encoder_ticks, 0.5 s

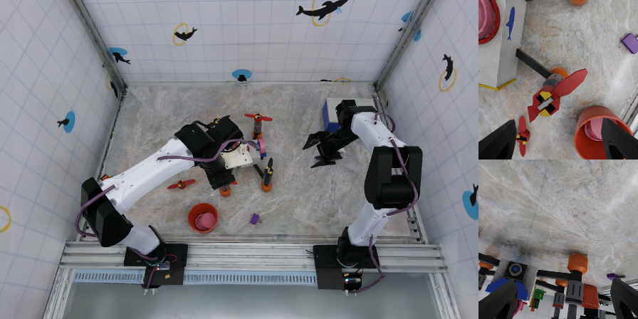R joints 1 102 75 -65 -35 67, 313 -208 110, -3 56 -83, -93 -32 -18, 69. L joints -48 86 81 -72 -1 22, 206 84 189, 16 -15 -97, -93 -36 -10, 63. Camera -172 14 950, 49 2 -87, 1 -100 -2
2054,3211,2902,1310,1649,2816,69,1498,3022,2969,1225,2034,2300,63

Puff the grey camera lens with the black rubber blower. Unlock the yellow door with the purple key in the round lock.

2007,3056,2812,1304,1798,2734,73,1382,3113,3045,1178,2033,2377,63
